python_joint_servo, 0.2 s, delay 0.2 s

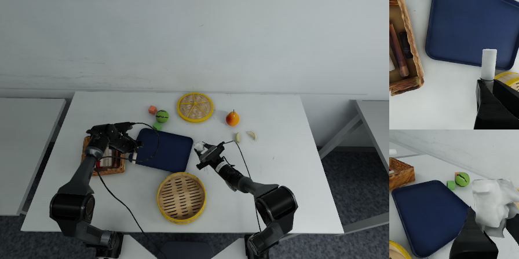R joints 26 97 -35 -15 -45 1, 370 -66 161, 76 60 -25, 64 -76 12, 42. L joints -4 92 -77 -15 67 0, 343 220 180, 18 -25 -95, -2 -97 25, 14. Camera -103 -31 1045, 54 -1 -84, 1 -100 2
right.servo_j([0.446, 1.686, -0.605, -0.270, -0.784, 0.022])
right.gripper.move(0.042)
left.servo_j([-0.062, 1.610, -1.344, -0.261, 1.178, 0.005])
left.gripper.move(0.014)

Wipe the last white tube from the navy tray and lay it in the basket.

right.servo_j([0.281, 1.543, -0.507, -0.267, -0.751, 0.003])
right.gripper.move(0.038)
left.servo_j([0.108, 1.687, -1.358, -0.252, 1.140, 0.120])
left.gripper.move(0.000)
